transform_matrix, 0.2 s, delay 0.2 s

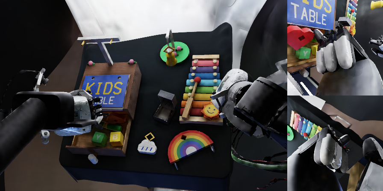R 320 -266 127, -16 -39 -91, -82 -46 34, 32, tips 12 96 75, 12 39 80, 17 73 10, 36 72 1, 51 71 -11. L 362 170 103, 24 11 -96, 22 -97 -6, 51, tips 38 -109 75, 36 -31 79, 22 -73 14, 35 -72 0, 48 -70 -14. Camera -5 -194 724, 53 26 -80, 14 -97 -22
right matrix: 0.552 -0.820 -0.155 0.320 -0.796 -0.461 -0.392 -0.266 0.250 0.340 -0.907 0.127; gripper: 0.032; thumb: 0.012 0.096 0.075; index: 0.012 0.039 0.080; middle: 0.017 0.073 0.010; ring: 0.036 0.072 0.001; little: 0.051 0.071 -0.011
left matrix: 0.946 0.219 0.237 0.362 0.197 -0.974 0.114 0.170 0.256 -0.061 -0.965 0.103; gripper: 0.051; thumb: 0.038 -0.109 0.075; index: 0.036 -0.031 0.079; middle: 0.022 -0.073 0.014; ring: 0.035 -0.072 0.000; little: 0.048 -0.070 -0.014

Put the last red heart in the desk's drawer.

right matrix: 0.552 -0.819 -0.155 0.320 -0.796 -0.462 -0.392 -0.266 0.250 0.340 -0.907 0.127; gripper: 0.037
left matrix: 0.955 0.225 0.193 0.361 0.205 -0.972 0.116 0.171 0.214 -0.071 -0.974 0.088; gripper: 0.001
